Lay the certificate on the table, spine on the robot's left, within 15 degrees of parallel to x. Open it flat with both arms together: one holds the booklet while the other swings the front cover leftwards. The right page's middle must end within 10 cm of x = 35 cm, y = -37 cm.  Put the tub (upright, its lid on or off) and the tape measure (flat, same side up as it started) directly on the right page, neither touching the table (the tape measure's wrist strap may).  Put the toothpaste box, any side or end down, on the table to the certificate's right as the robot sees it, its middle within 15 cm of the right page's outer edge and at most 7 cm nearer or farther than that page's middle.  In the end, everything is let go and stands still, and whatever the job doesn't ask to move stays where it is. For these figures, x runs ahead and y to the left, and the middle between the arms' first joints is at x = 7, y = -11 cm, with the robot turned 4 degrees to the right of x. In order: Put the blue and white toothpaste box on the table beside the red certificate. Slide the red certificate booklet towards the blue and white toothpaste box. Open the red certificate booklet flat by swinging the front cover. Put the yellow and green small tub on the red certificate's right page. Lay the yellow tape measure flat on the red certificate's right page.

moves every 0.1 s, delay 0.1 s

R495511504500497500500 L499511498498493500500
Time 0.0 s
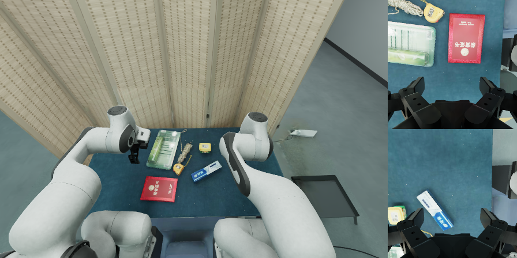C549 R555686357497600501493501400085e549604238 L427686365501600503496503400085e424604245

R490521508500494500500 L498522496496486499500
R483534512500491500500 L498530495495482499500
R478544514499489499500 L498534494494481499500
R477546514499489499500 L498534496495482499500
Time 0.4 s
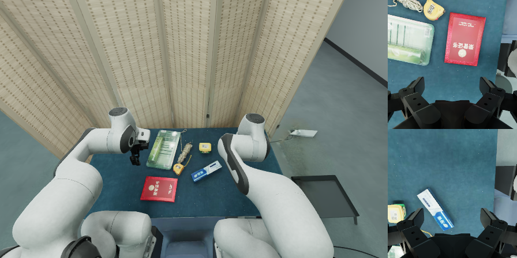C549 R552691360497600502499502400085e550603242 L427691364501600498510498401085e425603248

R477547515499488500500 L499533497496482499500
R477547515499488500500 L499532497497481499500
R477546515499488501500 L499531496497482499500
R476547515499488501500 L498531496497482499500
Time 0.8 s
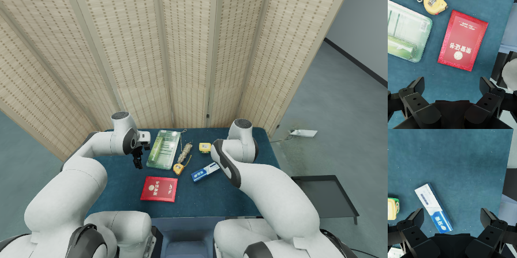C549 R546704364499600501510501400085e551599252 L426699363503600493527492404085e427601253

R476547515499488501500 L498532496496481499500
R476546515499488501500 L498532496496481499500
R476547515499488501500 L499532496496481499500
R475547515499488501500 L499532496496482499500
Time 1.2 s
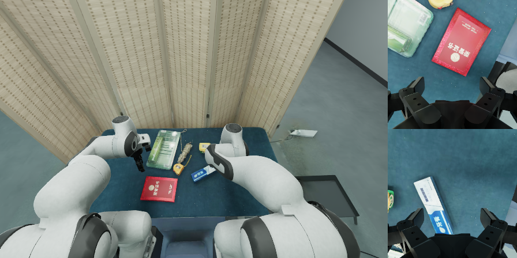C549 R540716369499600501521501402085e551597264 L426707361506599488543487411085e428599258

R475547515499488501500 L499531496497482499500
R475547515499488501500 L498532496497482500500
R475547517499488501500 L498532496496481500500
R476546518498488501500 L498531496496482500500
